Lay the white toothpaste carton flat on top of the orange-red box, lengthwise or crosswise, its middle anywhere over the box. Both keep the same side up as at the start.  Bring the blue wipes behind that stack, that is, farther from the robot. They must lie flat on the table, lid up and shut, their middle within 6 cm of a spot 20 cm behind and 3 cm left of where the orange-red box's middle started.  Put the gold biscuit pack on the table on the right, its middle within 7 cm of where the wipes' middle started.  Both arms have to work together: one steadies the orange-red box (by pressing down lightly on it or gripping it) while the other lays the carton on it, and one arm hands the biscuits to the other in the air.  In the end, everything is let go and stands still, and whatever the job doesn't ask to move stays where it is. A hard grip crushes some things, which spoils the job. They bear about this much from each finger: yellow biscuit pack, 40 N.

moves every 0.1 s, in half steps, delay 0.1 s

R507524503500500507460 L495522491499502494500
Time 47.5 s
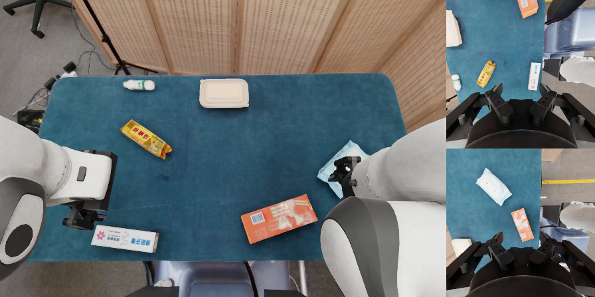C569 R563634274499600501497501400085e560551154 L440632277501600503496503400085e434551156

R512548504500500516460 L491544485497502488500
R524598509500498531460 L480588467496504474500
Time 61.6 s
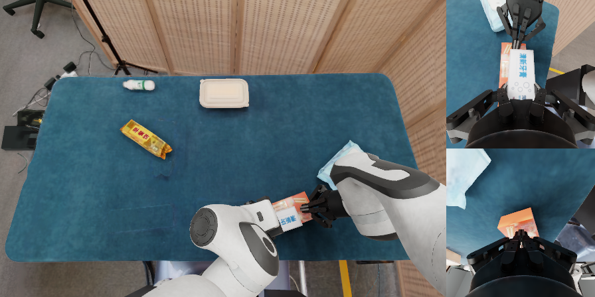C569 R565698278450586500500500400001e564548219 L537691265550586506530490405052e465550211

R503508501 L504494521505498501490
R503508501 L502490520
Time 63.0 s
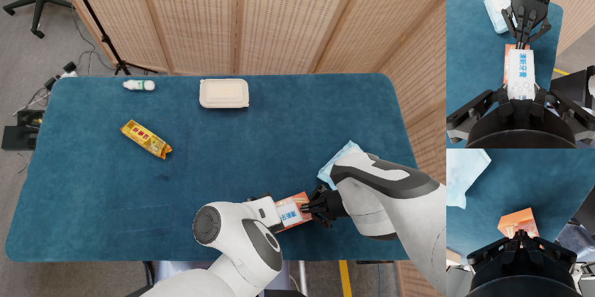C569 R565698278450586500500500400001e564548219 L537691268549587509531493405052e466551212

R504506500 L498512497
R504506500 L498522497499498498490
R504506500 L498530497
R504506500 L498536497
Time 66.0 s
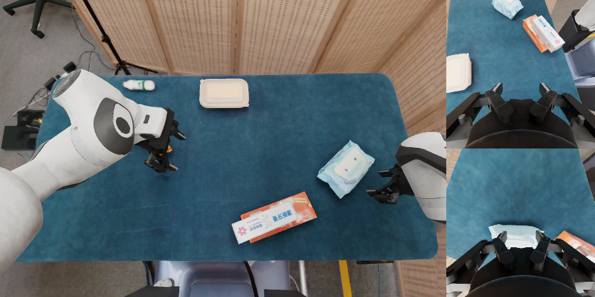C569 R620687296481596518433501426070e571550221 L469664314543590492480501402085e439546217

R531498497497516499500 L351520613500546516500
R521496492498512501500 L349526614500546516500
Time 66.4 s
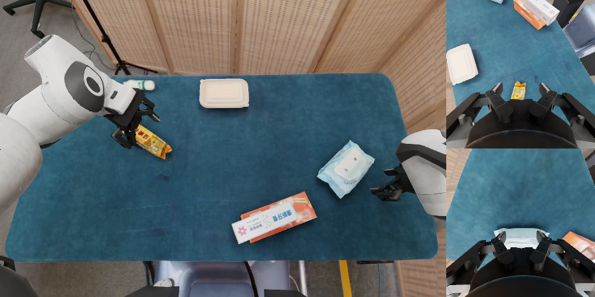C569 R623688297483597518429501429072e571551224 L446666330537592487460503409085e441553233

R513490490499508503500 L371590596498534513500
R512492488499508503500 L388612586496522512500
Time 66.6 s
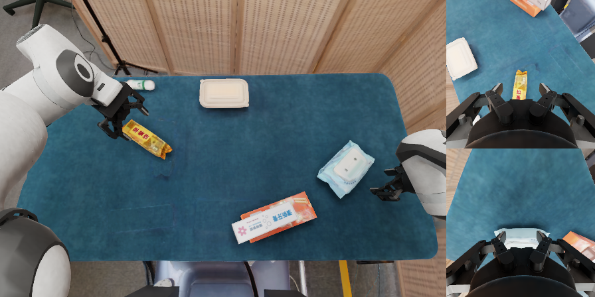C569 R623688297483597518429501430072e571551224 L435670338534593485451503413085e441559242

R510492489499506503500 L426618563494514509500
R504492491 L456614547494508506500
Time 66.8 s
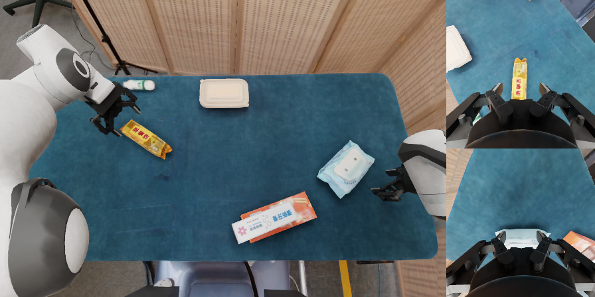C569 R624688297483597519427501431072e571551224 L426678343530594483446502416085e439566251

R499492494 L483592534497504502500
R493494497 L498570527
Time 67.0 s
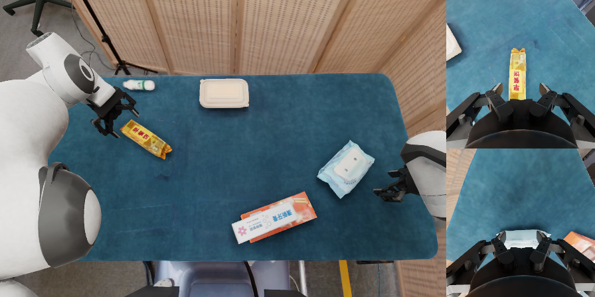C569 R625688296484597519426501432072e571551224 L422687345529594480444499417085e438573257

R492494498 L502544522
R492494498 L502526520
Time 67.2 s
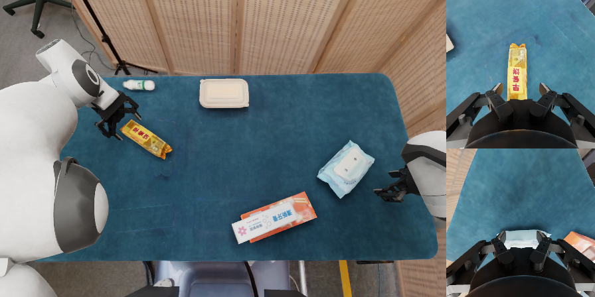C569 R625688296484597519426501433072e571551224 L422693346529593478444498417085e438577260

R492496498 L501510518
R493496497 L502500515
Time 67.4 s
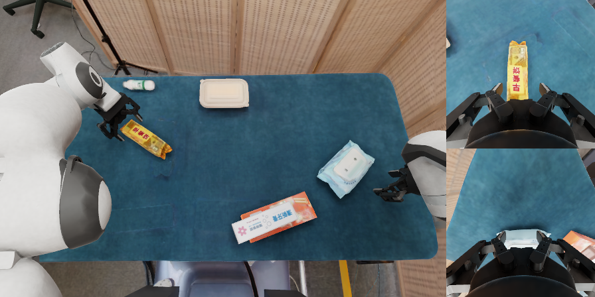C569 R625687296483597519426500433072e571551223 L422696346529593478443498418085e438578261

R496498498 L502496515
L504496514
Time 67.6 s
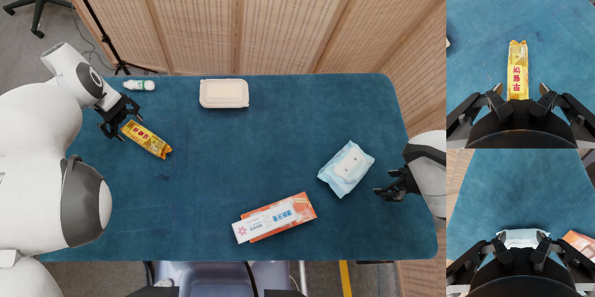C569 R625687296483597519427500432072e571550223 L422696347529593478443498418085e438579261

R500502496 L503498512
R500502496 L504498511
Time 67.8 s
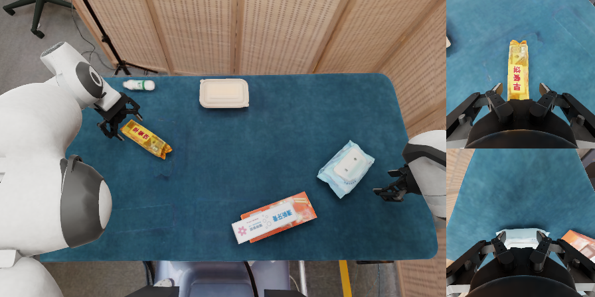C569 R624687296482597519427500432072e571550223 L422696347529593479443499418085e438579261

R501502497 L503498510
R501502497 L503498505
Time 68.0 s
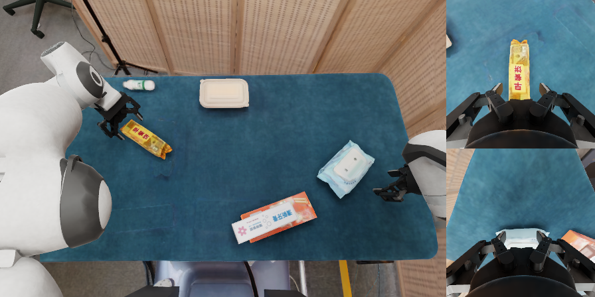C569 R624687296482597519427500432072e571550223 L422696348529594479443499418085e438579261

hold
hold
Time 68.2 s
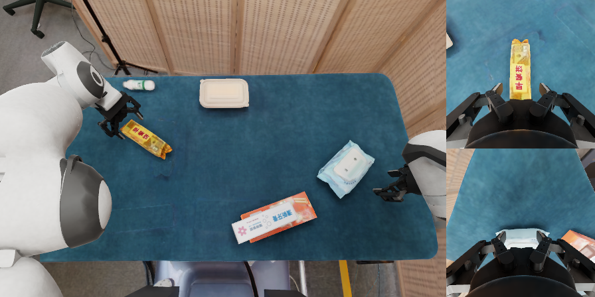C569 R624687296482597519427500432072e571550223 L422696348528594480443500418085e438579261

hold
hold
